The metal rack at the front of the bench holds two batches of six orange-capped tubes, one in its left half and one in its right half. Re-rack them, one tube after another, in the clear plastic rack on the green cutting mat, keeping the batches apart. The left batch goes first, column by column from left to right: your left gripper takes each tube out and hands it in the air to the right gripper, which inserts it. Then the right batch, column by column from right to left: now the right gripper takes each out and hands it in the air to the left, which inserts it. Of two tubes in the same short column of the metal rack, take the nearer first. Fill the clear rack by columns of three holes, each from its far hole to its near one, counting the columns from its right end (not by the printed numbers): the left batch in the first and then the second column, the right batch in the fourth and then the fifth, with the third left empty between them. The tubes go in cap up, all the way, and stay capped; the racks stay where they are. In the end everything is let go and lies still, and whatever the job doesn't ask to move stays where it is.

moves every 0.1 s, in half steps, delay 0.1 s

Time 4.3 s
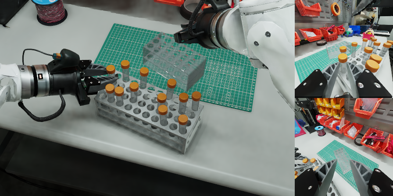C553 R522635401473564572594500535032e588618295 L478666394587534535537500407015e392645292

L500500500500500500494
L500500500500500500494
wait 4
R496498501 L502494500503500503490
R494496501500498500500 L504486499507500505490
R484490499498496498500e502466502 L502474500505500503504
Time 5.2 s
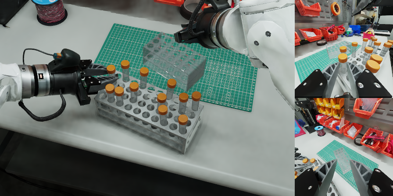C553 R522635401473564572594500535032e588617295 L478666394587535535537502407015e392645292

R477486497498494498500e500454502 L500468500
R473476498500494498500 L500456500502500500490
R467476497498492498500 L500450500
R456470495498490498500e480450511 L500436502502500500504
